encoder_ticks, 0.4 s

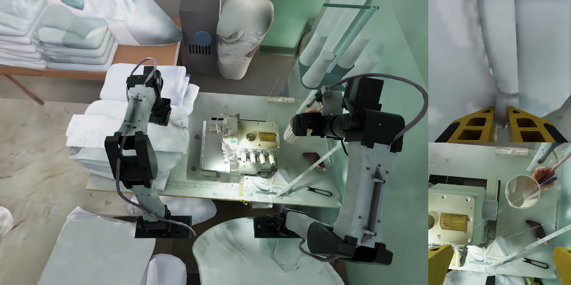R joints -12 76 98 -83 -5 -11, 277 -267 634, 49 -1 -87, 1 -100 1, 94. L joints 3 113 101 -74 5 -77, 395 231 450, 8 -7 -99, 98 -17 9, 8. Camera -26 46 1184, 40 -1 -91, 0 -100 2
1916,2917,3161,1107,1992,1925,94,2079,3336,3196,1211,2102,1167,8

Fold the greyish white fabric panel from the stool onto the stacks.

1916,2917,3161,1107,1992,1925,94,2073,3338,3206,1201,2101,1168,0
